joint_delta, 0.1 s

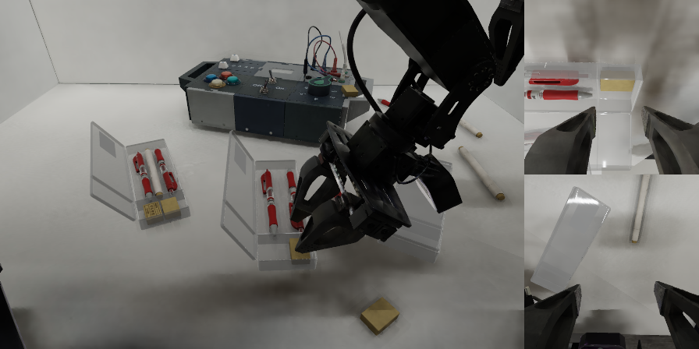R joints -3 -14 39 -1 64 -3, 259 -308 189, -1 0 -100, 2 -100 0, 68. L joints -71 40 0 10 81 12, 149 -37 56, -2 52 -86, -100 -4 0, 40. Camera -104 13 312, 81 0 -59, -1 -100 0

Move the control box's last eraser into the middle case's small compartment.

R555558432500513543497 L521403571500483523499
